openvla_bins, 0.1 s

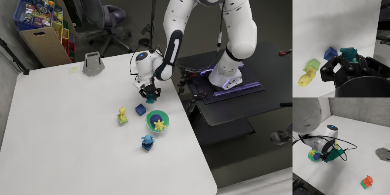R 40 14 1102, 19 68 71, 98 -5 -22, 48. Camera 1040, 0 -54 -84

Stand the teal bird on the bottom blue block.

122 130 123 113 126 125 28
